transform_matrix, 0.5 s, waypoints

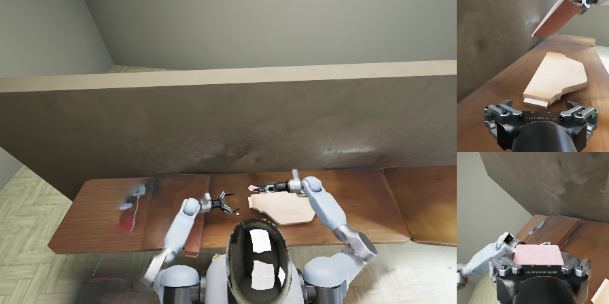R 517 -87 240, 13 96 -26, 64 -28 -72, 91. L 508 12 100, 27 -87 -41, -95 -30 2, 103. Camera -85 52 1346, 62 0 -79, -3 -100 -2
right matrix: 0.762 0.636 0.125 0.517 0.073 -0.277 0.958 -0.087 0.644 -0.721 -0.257 0.240; gripper: 0.091
left matrix: 0.143 -0.952 0.269 0.508 -0.386 -0.304 -0.871 0.012 0.911 0.020 -0.411 0.100; gripper: 0.103

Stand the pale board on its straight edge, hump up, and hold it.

right matrix: 0.795 0.595 0.117 0.541 0.059 -0.268 0.962 -0.122 0.604 -0.757 -0.248 0.268; gripper: 0.050
left matrix: 0.055 -0.993 0.109 0.532 -0.385 -0.122 -0.915 -0.024 0.921 0.008 -0.389 0.065
